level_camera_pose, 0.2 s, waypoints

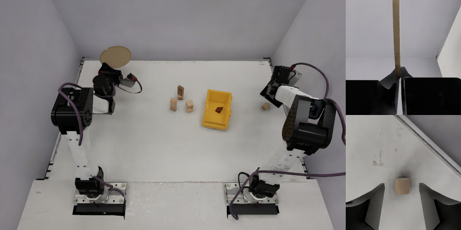R 484 793 538, 51 72 47, 68 0 -74, 56. L -324 711 677, 1 2 100, 0 100 -2, 5. Camera 870, 0 87 49, 100 0 0
R621698384551572547568500426056 L419678419501502600500600498005

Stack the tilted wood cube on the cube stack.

R621699385551572547568500427056 L419678419501502600500600498000
